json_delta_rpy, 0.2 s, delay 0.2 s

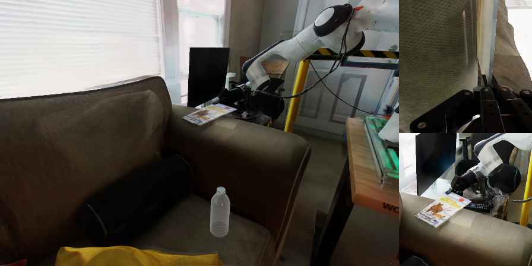R 721 -90 178, 38 91 -19, 8 17 98, 4. Camera 236 793 469, 50 -76 -42, -83 -56 1

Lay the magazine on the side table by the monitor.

{"arm": {"position": {"x": 0.3, "y": 0.0, "z": -0.5}, "rotation": {"roll": -0.1, "pitch": 0.0, "yaw": 0.2}, "grip": 0.01}}
